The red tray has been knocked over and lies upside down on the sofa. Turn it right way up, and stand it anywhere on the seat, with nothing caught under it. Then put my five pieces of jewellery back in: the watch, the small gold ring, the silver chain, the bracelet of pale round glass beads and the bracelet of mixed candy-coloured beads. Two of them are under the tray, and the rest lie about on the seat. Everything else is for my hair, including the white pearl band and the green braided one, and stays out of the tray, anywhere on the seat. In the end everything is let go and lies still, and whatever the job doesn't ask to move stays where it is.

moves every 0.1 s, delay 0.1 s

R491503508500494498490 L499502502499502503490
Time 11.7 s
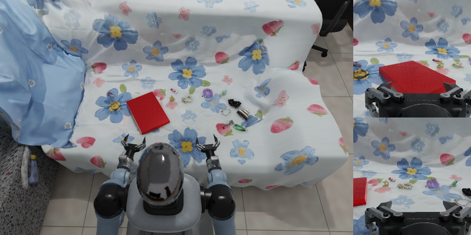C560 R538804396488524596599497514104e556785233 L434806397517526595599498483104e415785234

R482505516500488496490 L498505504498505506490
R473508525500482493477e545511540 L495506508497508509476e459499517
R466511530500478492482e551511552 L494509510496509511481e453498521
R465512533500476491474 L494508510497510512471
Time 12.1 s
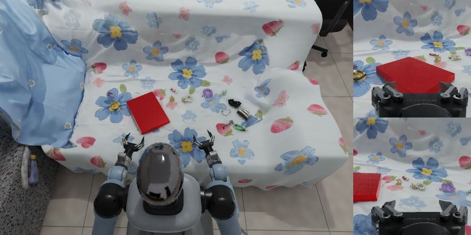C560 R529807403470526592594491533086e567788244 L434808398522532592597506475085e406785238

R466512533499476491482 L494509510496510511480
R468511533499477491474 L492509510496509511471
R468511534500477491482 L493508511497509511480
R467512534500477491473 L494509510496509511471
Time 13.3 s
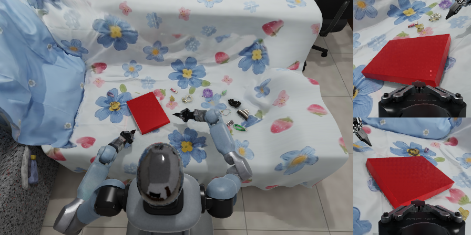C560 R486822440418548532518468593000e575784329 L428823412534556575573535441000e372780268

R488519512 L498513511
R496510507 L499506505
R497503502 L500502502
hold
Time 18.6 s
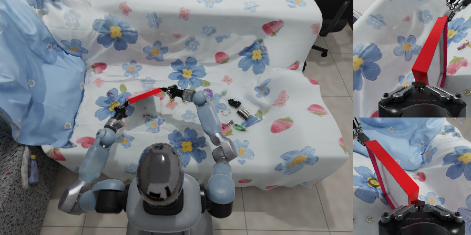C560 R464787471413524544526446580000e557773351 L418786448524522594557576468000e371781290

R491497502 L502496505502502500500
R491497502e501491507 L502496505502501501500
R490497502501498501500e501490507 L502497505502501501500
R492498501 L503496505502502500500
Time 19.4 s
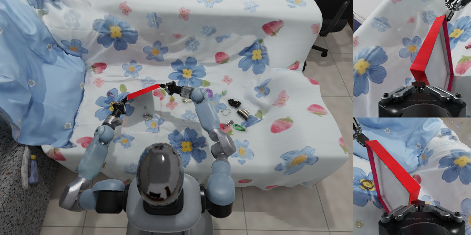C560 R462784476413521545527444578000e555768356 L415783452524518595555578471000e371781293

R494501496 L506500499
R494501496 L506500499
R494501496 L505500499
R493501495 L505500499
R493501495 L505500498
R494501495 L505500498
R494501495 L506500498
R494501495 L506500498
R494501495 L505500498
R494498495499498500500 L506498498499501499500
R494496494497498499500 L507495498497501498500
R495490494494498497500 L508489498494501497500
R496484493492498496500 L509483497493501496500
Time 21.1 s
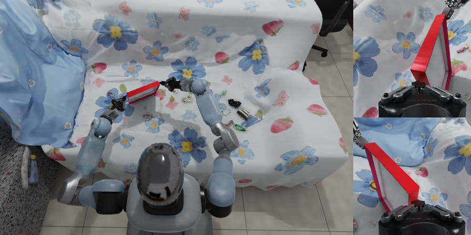C560 R464777474417539539523460589000e559760360 L418777450527536589563564455000e369777301

R514481473489502494500 L524475488490506493500
R515484470492502496500 L526482486492506495500
R510492475494501498500 L523491487494505497500
R510494475494501499500 L523493487495506497500
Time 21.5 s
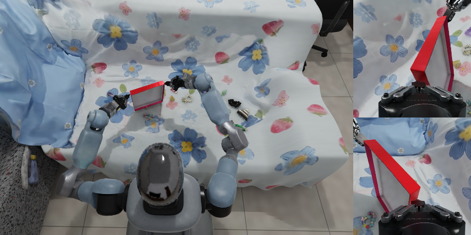C560 R473771466423552538526472592000e568756358 L425770446535546581565551443000e366772308

R514497470492502498500 L528498484493507496500
R511496473494501499500 L524498486494506498500e468451504
R507495471495500500500 L520500485494506500500e475455505
R514498469493502499500 L528500482493507497500
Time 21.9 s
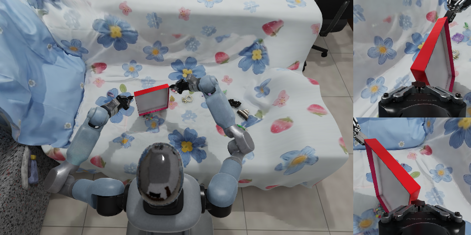C560 R482771458428559537531480593000e576756354 L432770441542552574563542435000e358759310

R510496473494501499500 L524499485495506498500
R510495473494501499500 L524498485495506498500e491472508
R514497469492502499500 L528498482493507498500
R512500474495501497500 L525497485495507498500
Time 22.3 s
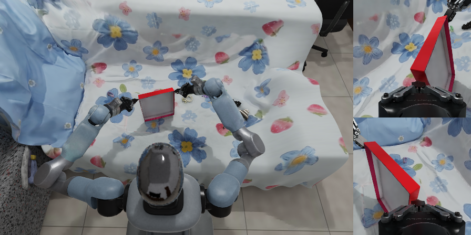C560 R490770449431563535537489592000e587750349 L440771436549557566560533427000e353747313

R512502473495501497500 L525497485494506498500
R514501468492502499500 L527499482492506497500e496471512
R511498473494501499500 L523497486495506498500
R511498474494501499500e516459486 L523497486495506498500
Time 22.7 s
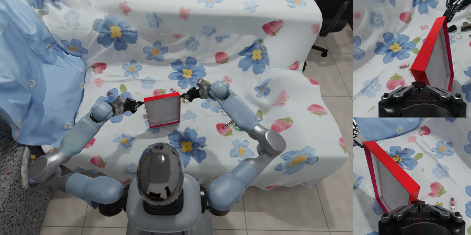C560 R499771441435568534543496590000e602729343 L448771430554562556555524420000e352737317

R515499470492503499500e516454483 L528498483492507498500
R512497476494502499500 L524497485494506498500
R511498474494501499500 L523496487495506498500
R515500470492503500500 L528499483492507498500
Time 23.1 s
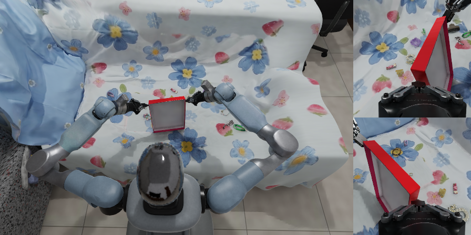C560 R507771432439573530548504588000e608715337 L455771425559566547550515415000e352730321

R512497477494502500500 L526498486494506499500e505478515
R510499477494501500500e505473486 L523499487495505499500
R511501474493502501500e504473484 L524501485494506498500
R512500477494502501500 L525502485494506498500
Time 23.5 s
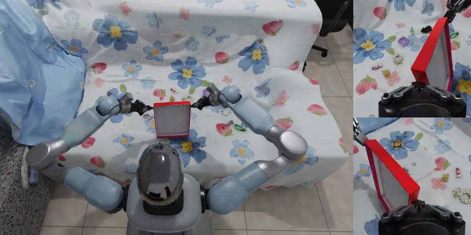C560 R514772425441576527552511585000e611705331 L462772421562569538546507412000e353723326

R503498485496500501500 L516500490496504499500e505484509
R500499487497500501500e500487494 L514500491498503499500e503485506
R501500487e500486492 L514500491
R501500488 L516501489498502499500
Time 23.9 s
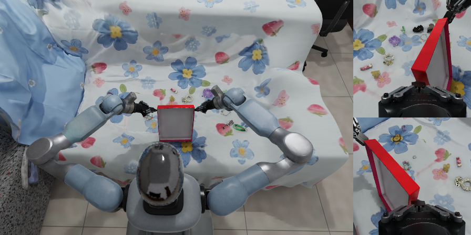C560 R520774419443578524556516581000e613699326 L468773417564570531542501409000e355718330

R500499489498499502500 L516501488498503499500
R498499490 L514501490e504486505
R498498491e498485496 L513501490e503482504
R498498491499499502500e497481496 L513499490499503500500
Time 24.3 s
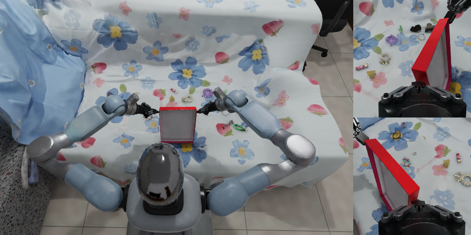C560 R523775416443579523556517581000e613698323 L471775415565571529542499409000e356716331

R498498491 L513499490
R497498491499499501500 L512499491
R494497493 L510499492e502490502
R493497495e497492500 L509499492e502490502
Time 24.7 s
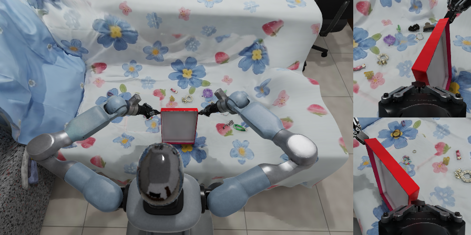C560 R525776414444579523557518580000e613693322 L473775414564571528541499409000e357713332

R493497496e497492500 L508497494
R493496497 L508497494
R492496497 L507497494
R492496496 L507497494
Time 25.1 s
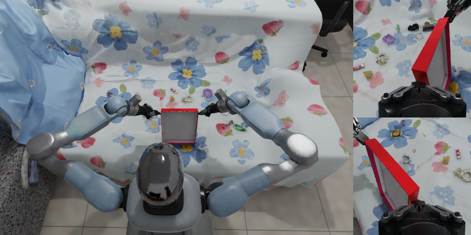C560 R525776414444579523557518580000e612692322 L473775414564571528541499409000e357711332

R492496496 L507497494
R492496497 L507497494
R492496497 L507497494
R492496496 L507497494
R492496496 L507497494
R492496497 L507497494
R492496497497499502500 L507496495496502498500
R493495498494499502500 L507496496493502498500
R493499503492498502500e482481521 L506499504492501499500
R494502508490498502500e475477527 L505502507491501499500e514481517
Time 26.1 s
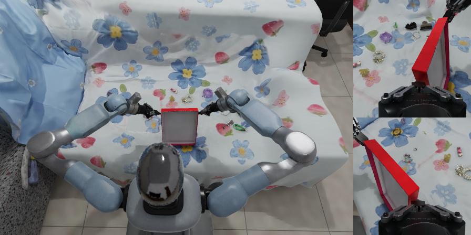C560 R525776414443580518557522579000e610690325 L473776414565573523540493409000e359710334

R496507519493499501500 L505508517494501498500e518480520
R496511528497500502500 L504512526498501499500
R495517528501499502500 L503517528500500500500
R495518528504499502500e481501524 L502520528502500500500
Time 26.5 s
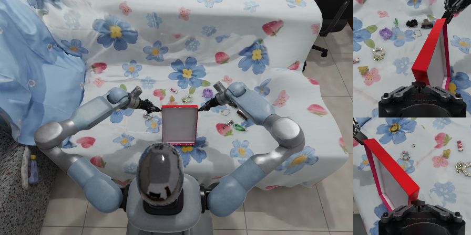C560 R526781423444582512557528578000e601686336 L473780422565574518540487409000e365705342

R494512518503499502500e483496517 L503516518502501499500
R496515517504500501500 L504518516504501499500e511498511
R496519522507500501500 L504523521506501499500e512500512
R494518519506499501500 L503521517505501500500
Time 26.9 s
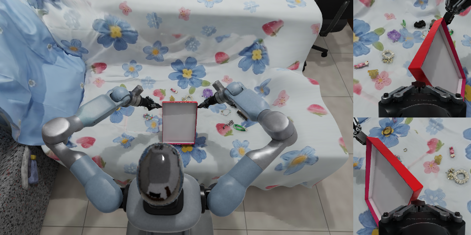C560 R526788433443580518557522579000e596687343 L473787433566572523540493409000e369707347

R493519518507499501500 L504523517505500500500
R493522522509500501500 L505526519507500500500
R493521516507499501500 L506525514505501499500
R491521514507499501500 L506526512505501499500
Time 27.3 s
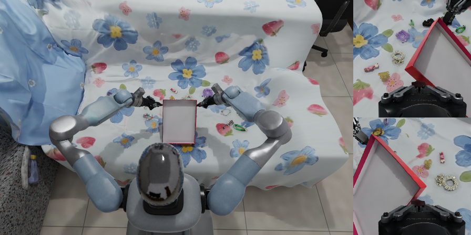C560 R526797442444578527557513581000e595693347 L473796441565570530540502408000e373710351

R491524517508499501500 L506529515507501499500
R491522512507499501500 L506528510505501499500
R490522511507499501500e501524506 L506529508505501499500e506525505
R490525512508499502500e500528506 L506531510507501499500e506528505
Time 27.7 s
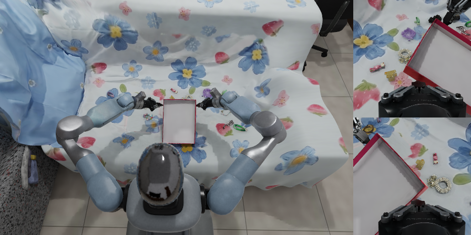C560 R526807449445575536557503582000e593700351 L473807448565567536540511409000e376717354

R491523509507499503500 L508528506505501498500
R493526506507499501500 L509528504505501498500
R490526508508499501500 L508530505507501498500
R489522503505499501500 L507527500504501499500
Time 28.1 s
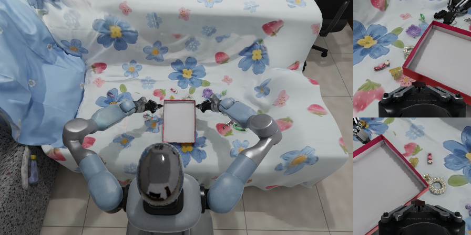C560 R526818454445570545557493582000e593709353 L473818454566562543540520411000e378726356

R490518501505498501500 L507523497503501499500
R490515502506498502500e500519501 L508519499504502498500
R490517499504499502500e500520501 L508521496503502499500
R491508500502499502500 L508513497
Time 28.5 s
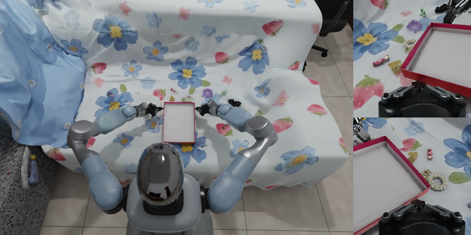C560 R525827455445567550557486581000e592716354 L473827455566559547540526412000e380732357

R491505500 L510509496e503512499
R490505501 L509508497e503513499
R489506499 L509509495
R490505499 L509507496
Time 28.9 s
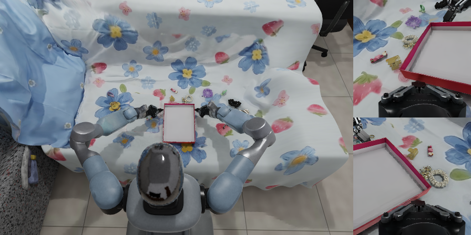C560 R526831455445567550557485581000e591719355 L473832455566559547540527412000e382736357

R490503499 L510506496
R490504499 L510506496
R489504499 L509506496
R489502499 L509504496
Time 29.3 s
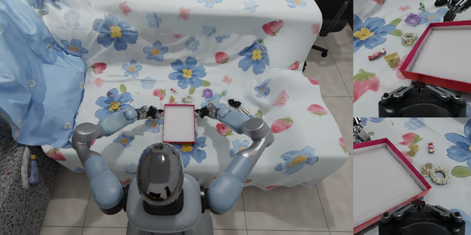C560 R526835455445567550557485581000e590721356 L473835455566559547540527412000e383738357

R489498499 L509501496
R489496499 L510499496
R489496499 L510499495
R489496499 L510499495
R489496499 L510499495
R489496499 L510499495
R489496499 L510499495
R489496499 L510499495
R489496499 L510499495
R489496499 L510499495
R489496499 L510499495
R489496499 L510499495
R494496499 L506499495
R499495499 L503498495
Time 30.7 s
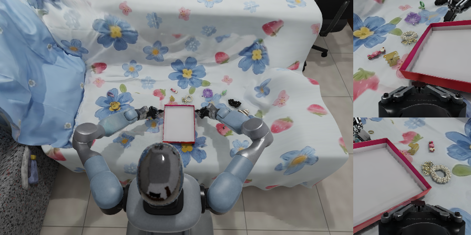C560 R526835455445567550557485581000e590722355 L473836455566559547540527412000e383738357

R518483498498500501500 L493493493497502499515
R536472499495502500500 L483489493494502500515
R552470498495505499514 L470484495492501503539
R555476492494505498508e526487475 L466482493491502504530
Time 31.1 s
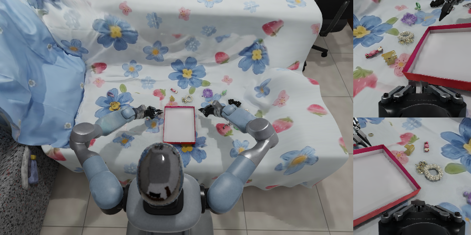C560 R535828455445569548557489581001e595718352 L469833452567562541537521409017e380735356

R557488483493504498514e526494473 L464485491490502504535
R555491483494504500509 L462492489489502504521
R557497481493504499518 L460496489490502504528e490495493
R560500481493504498513 L459497491490501505519e492497493
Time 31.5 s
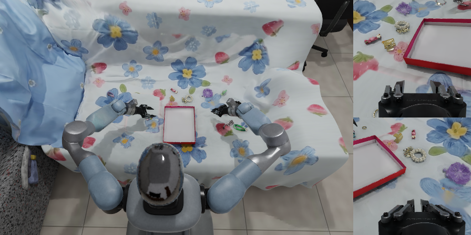C560 R558823448449575543561496579016e604714342 L455829446565571527531508405058e376729354

R552505487496503499511e512507485 L465498492491501504523
R546510492498503499505e508514490 L470498493493501503515
R531512496 L477499496495500502514
R522509499 L483500497496500502507
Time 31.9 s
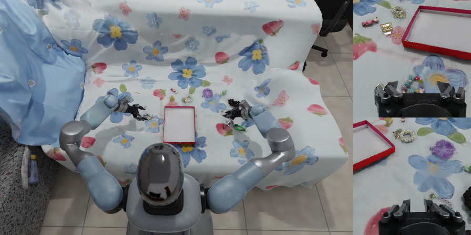C560 R578826443453578541564499577029e608716338 L442828442562577517528498404084e374727352

R510505500 L491500499
R502502501 L497499501
R498499501
R498499500
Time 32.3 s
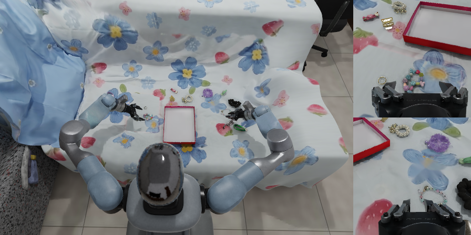C560 R582828443453578541565499576029e608718338 L439828442561578514528496404089e374727353

hold
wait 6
L504511502502503500500
L509521505503505501500
L512528504502506502500
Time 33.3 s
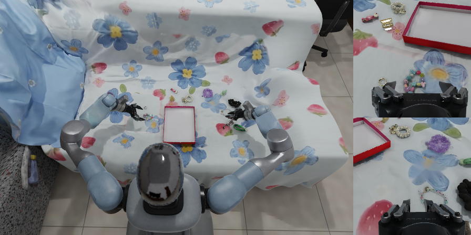C560 R582828443453578541565499576029e608718338 L440830442561578514526498403089e376728354

L511527506502507502500
L505522505502504501500
L500518503
L497511501500500500460
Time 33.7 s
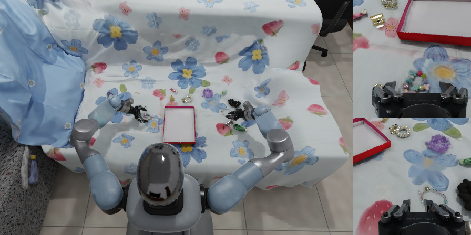C560 R582828443453578541565499576029e608718338 L444839444561579512518501402089e383733358

L500505500500500500460
L500501500500500500460
L499502499500500501460
L499502499500500501462
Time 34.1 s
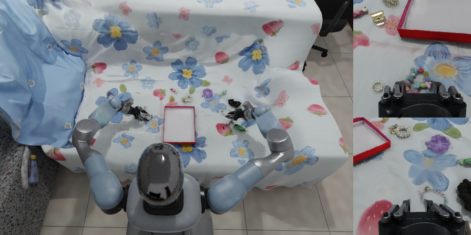C560 R582828443453578541565499576029e608718338 L444840444561578512518501402057e384735359

L499502499500500500462
L499502499499500500462
L499495499
L499487500
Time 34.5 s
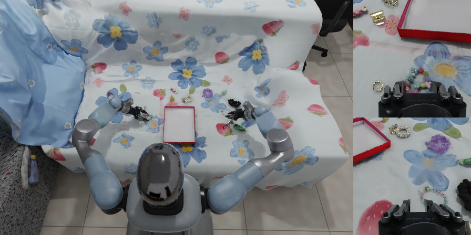C560 R582828443453578541565499576029e608718338 L444840444561579512518501402057e383734358

L500465500
L502447502
L504461504e486486492
L505484502e494500496
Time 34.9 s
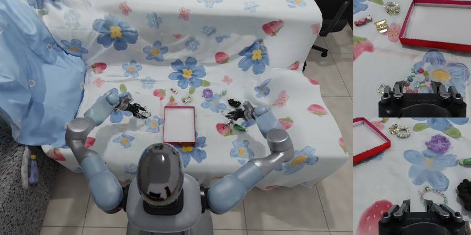C560 R582828443453578541565499576029e608718338 L443828444560579512519500402057e379728357

L504498498
L502498499
L501497501
L502497501
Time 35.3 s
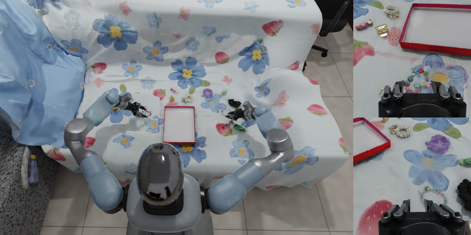C560 R582828443453578541565499576029e608718338 L444827444560579511518500402057e378728356

L501498501
L501498501
hold
L515493495
L529488489
L549490480
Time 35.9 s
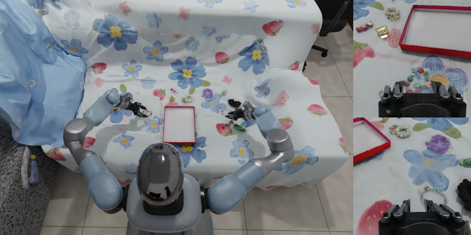C560 R582828443453578541565499576029e608718338 L447825443560579512519500402057e378727355

L560495475
L565498470
L567498470e508512504
L564504471e512518506
